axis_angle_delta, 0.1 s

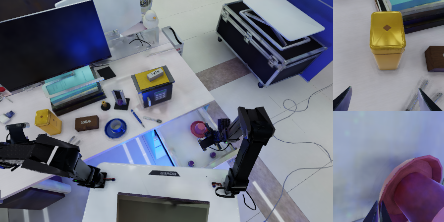R 294 -237 -95, 33 32 -89, 71 54 45, 3. L 141 575 137, 72 19 -66, 25 -97 0, 79. Camera -105 -2 873, 50 1 -87, 6 -100 2

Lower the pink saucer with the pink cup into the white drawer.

right position: 2.1 0.4 -2.6; rotation: 0.16 -0.94 0.30 5.0; gripper: 0.0
left position: 0.0 0.0 0.0; rotation: -0.79 0.16 -0.59 0.1; gripper: 8.0
